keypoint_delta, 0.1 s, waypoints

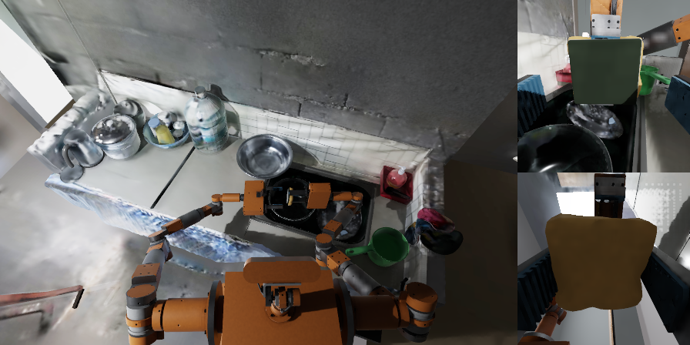R 125 1142 632, -100 3 2, 3 100 1, 54. L 70 1149 633, 100 -4 -3, -3 -4 -100, 84. Camera 1493, -2 83 56, 100 2 0

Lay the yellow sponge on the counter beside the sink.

R502500501501509499500488499 L515500501500503504501494495
